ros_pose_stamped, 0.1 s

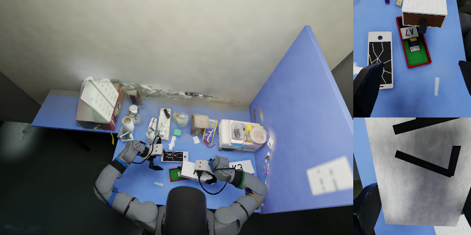R 211 -112 112, -8 19 -98, 99 -11 -10, 74. L 244 114 187, -9 -72 -69, -99 1 11, 81. Camera 6 42 1026, 50 2 -87, 8 -100 2
right_pose: {position: {x: 0.2114, y: -0.1123, z: 0.1121}, orientation: {x: -0.743, y: -0.661, z: -0.036, w: 0.098}}
right_gripper: {position: 0.0741}
left_pose: {position: {x: 0.2444, y: 0.1141, z: 0.1870}, orientation: {x: 0.663, y: -0.637, z: 0.237, w: 0.314}}
left_gripper: {position: 0.0812}

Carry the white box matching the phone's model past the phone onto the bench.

right_pose: {position: {x: 0.2170, y: -0.0961, z: 0.1181}, orientation: {x: -0.739, y: -0.663, z: -0.044, w: 0.107}}
right_gripper: {position: 0.0683}
left_pose: {position: {x: 0.2496, y: 0.1069, z: 0.1949}, orientation: {x: 0.647, y: -0.653, z: 0.234, w: 0.316}}
left_gripper: {position: 0.0813}
